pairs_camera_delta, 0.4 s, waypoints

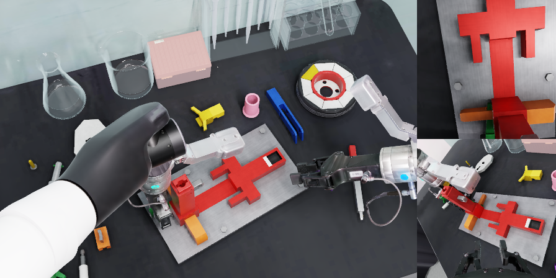R 159 57 1025, -86 11 50, 41 -41 81, 29. L -95 126 1117, -5 45 89, 45 80 -38, 13. Camera 1089, 0 -44 -90

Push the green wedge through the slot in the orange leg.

R: position x=+0 y=+0 z=+0 rotation rx=+0.0 ry=+0.0 rz=+0.1 grip=-1 | L: position x=+4 y=-1 z=+1 rotation rx=-0.1 ry=+0.1 rz=+0.0 grip=-13
